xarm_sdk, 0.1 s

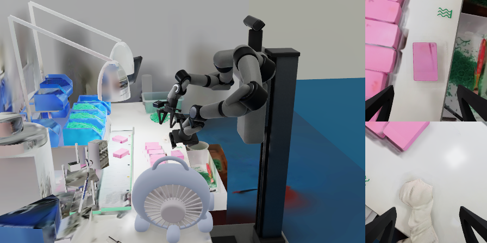R 365 -208 67, 28 24 -93, 63 -78 -1, 75. L 316 71 66, 14 -58 -80, -97 -23 -1, 74. Camera 479 1801 815, -9 -93 -34, -100 10 0
right.set_servo_cartesian([364.9, -207.8, 67.4, -179.1, -21.5, 38.8])
right.set_gripper_position(711)
left.set_servo_cartesian([316.3, 71.1, 66.2, -179.6, -36.9, -77.0])
left.set_gripper_position(696)

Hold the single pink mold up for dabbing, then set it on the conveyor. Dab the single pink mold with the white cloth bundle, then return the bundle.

right.set_servo_cartesian([336.1, -213.0, 68.4, -179.6, -20.3, 38.7])
right.set_gripper_position(707)
left.set_servo_cartesian([319.1, 54.9, 61.2, -179.9, -40.1, -75.7])
left.set_gripper_position(691)
